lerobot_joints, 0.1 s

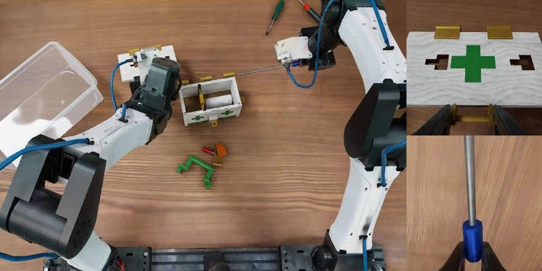R joints 0 133 117 -65 -5 -101, 490 -242 80, 16 8 -98, 97 17 17, 13. L joints -23 106 55 4 -28 -22, 445 154 83, 75 20 -63, 22 -97 -5, 33. Camera 62 27 786, 31 0 -95, -2 -100 0
{"right_j1.pos": 0.2, "right_j2.pos": 133.5, "right_j3.pos": 116.8, "right_j4.pos": -64.6, "right_j5.pos": -4.6, "right_j6.pos": -100.5, "right_grip.pos": 14, "left_j1.pos": -23.3, "left_j2.pos": 105.8, "left_j3.pos": 55.2, "left_j4.pos": 4.4, "left_j5.pos": -28.1, "left_j6.pos": -21.8, "left_grip.pos": 35}

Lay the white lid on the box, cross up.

{"right_j1.pos": 0.2, "right_j2.pos": 133.4, "right_j3.pos": 116.8, "right_j4.pos": -64.6, "right_j5.pos": -4.6, "right_j6.pos": -100.5, "right_grip.pos": 6, "left_j1.pos": -30.7, "left_j2.pos": 99.5, "left_j3.pos": 56.4, "left_j4.pos": -0.8, "left_j5.pos": -33.8, "left_j6.pos": -28.2, "left_grip.pos": 0}
